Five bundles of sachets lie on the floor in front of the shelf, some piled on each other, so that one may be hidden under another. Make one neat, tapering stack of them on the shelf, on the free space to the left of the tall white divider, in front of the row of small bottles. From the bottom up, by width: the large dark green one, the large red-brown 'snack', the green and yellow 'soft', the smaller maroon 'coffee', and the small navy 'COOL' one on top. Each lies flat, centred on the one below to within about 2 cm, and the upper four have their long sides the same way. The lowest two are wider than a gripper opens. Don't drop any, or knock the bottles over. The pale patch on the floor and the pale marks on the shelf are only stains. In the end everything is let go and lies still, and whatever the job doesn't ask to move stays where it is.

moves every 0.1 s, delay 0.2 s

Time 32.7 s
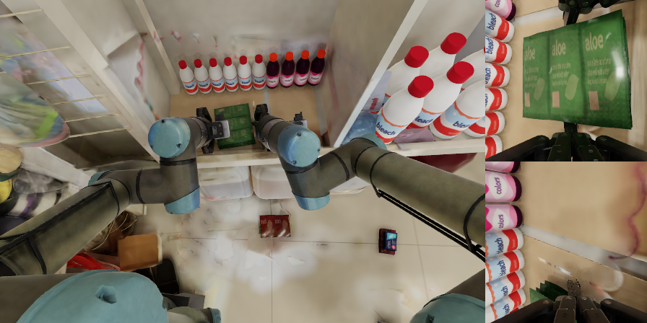C569 R498688353471575560509564424000 L466688349511586550510549414000

R495511500 L503509502
R501505499 L498503500
R506502499 L493500498
R510492490 L491489489
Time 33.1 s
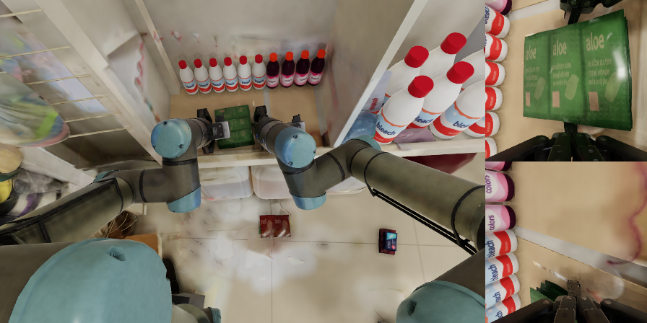C569 R497691353471575560509564424000 L465691350511586550510550414000

R513481484 L491478481
R513471470 L494467470
R514467462 L495463466
R513462457 L496460462
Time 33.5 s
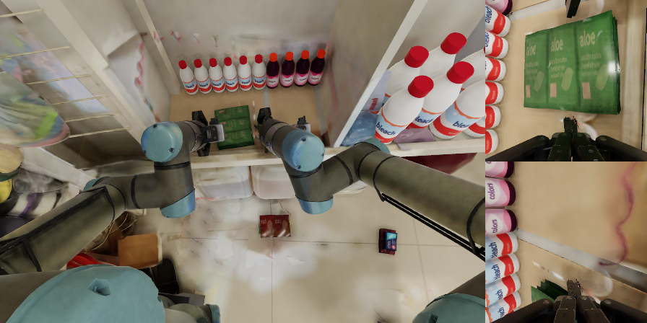C569 R502684346471575560509564424000 L462684342512586550510549414000

R513462457 L496461462
R512462457 L496462462
R513464456 L496462463
R508477472 L498475477
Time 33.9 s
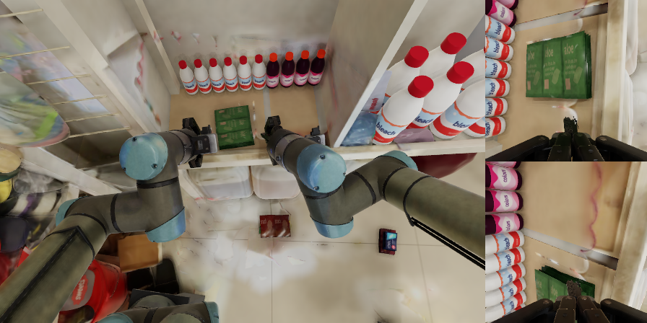C569 R506672332471575560509564424000 L461671330512586550510549414000

R504491488 L499489490
hold
hold
hold
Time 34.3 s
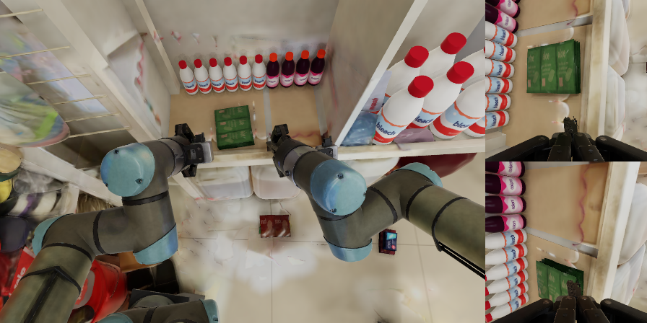C569 R508666325471575560509564424000 L460665324512586550510549414000

hold
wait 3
R498525489498499499500
R496577459494497495500
R498619428491494491500
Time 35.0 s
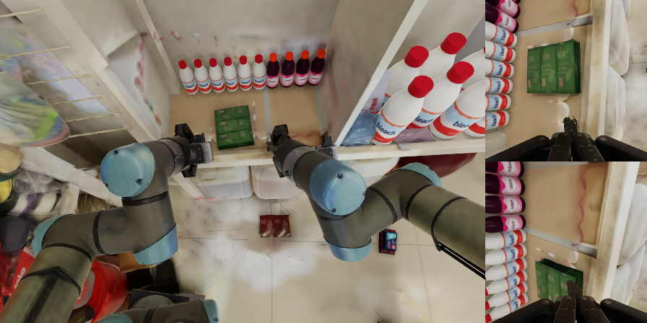C569 R508671323471576558510563423000 L461665324512586550510550414000

R500587443493495492500
R503555459495496495500
R501519485
R501515487
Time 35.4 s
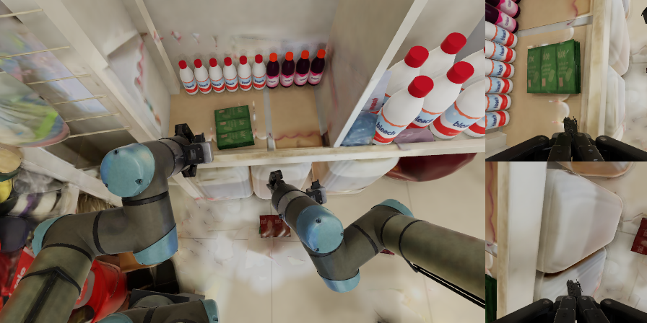C569 R508700305475583550519555419000 L461665324512586550510550414000

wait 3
R499503502
R499511506501501500500
R499525512502502501500
R501539517503502501500
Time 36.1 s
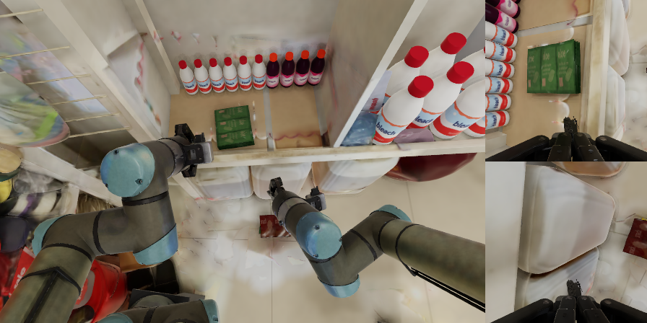C569 R508705304475583550519555419000 L461665324512586550510550414000

R504553520504502502500
R507564520504503502500
R511573517504503503500
R516579511505504503500
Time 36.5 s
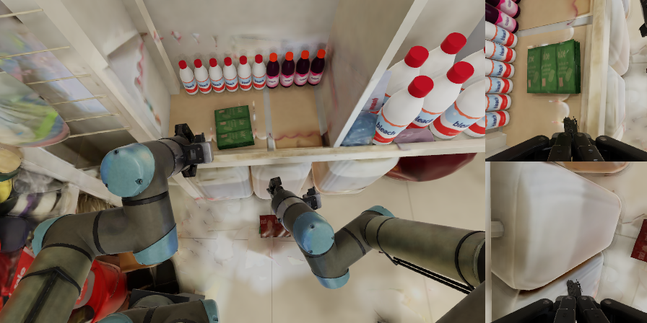C569 R509724311475580555515559421000 L461665324512586550510550414000

R522583504505503503500
R527584496505504503500
R531581488505503502500
R533577479505504502500
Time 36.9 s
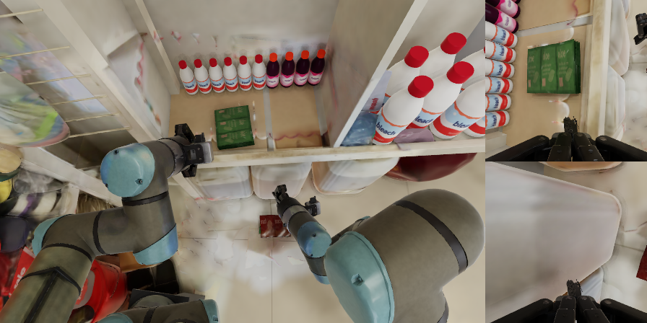C569 R517754312474575561510565425000 L461665324512586550510550414000

R535570472505503502500
R535561469504503502500
R532550468504503502500
R527540470503503502500
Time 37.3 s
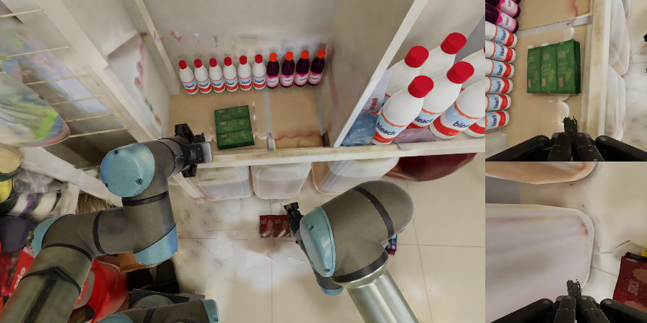C569 R530778302475570567505570428000 L461665324512586550510550414000

R521528475503502501500
R514517484
R506507493
R502502499
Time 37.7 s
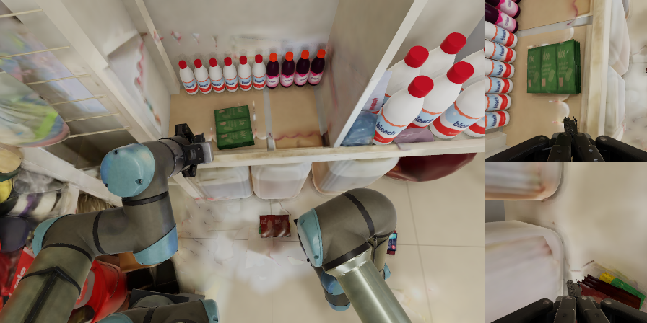C569 R536787294475568569503572430000 L461665324512586550510550414000

hold
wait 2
L507514495498503501500
L524548480491508505500
L544590454483515511500
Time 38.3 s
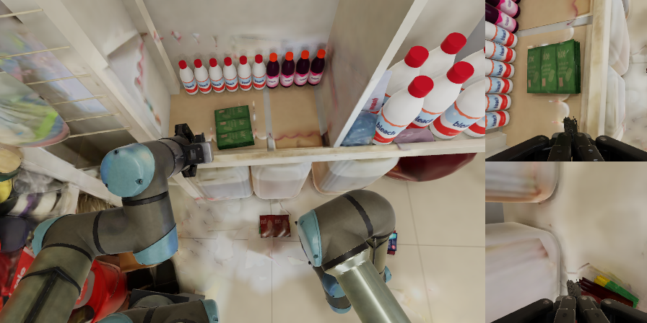C569 R537788294475568569503572431000 L462668323512586549508548413000

L553617426477520517500
L534580444485514512500
L524572437486514513500
L515562436488514514500
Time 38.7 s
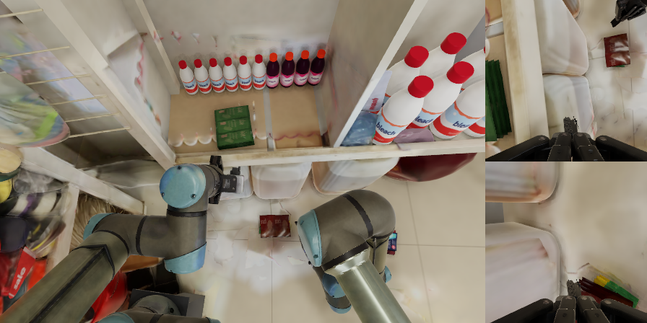C569 R537788294475568569503572431000 L477701303505596527484527405000

L514564431487515515500
L504528468495508507500
L500506492
hold
